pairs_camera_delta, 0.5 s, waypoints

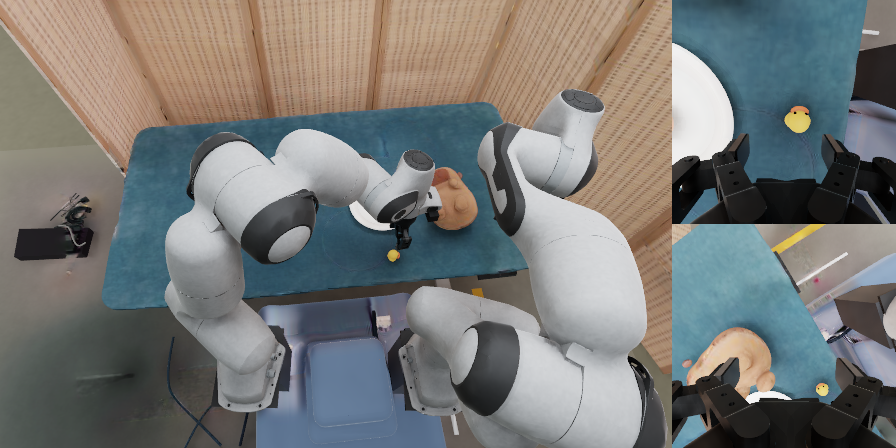R 406 -49 916, -1 48 88, -44 78 -44, 85. L 176 34 1104, -1 53 85, 16 84 -52, 65. Camera 1086, 1 -48 -88

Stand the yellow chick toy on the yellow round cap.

R: position x=+4 y=+0 z=+3 rotation rx=-0.2 ry=+0.2 rz=+0.2 | L: position x=-2 y=+23 z=+0 rotation rx=+3.0 ry=+0.5 rz=-0.6
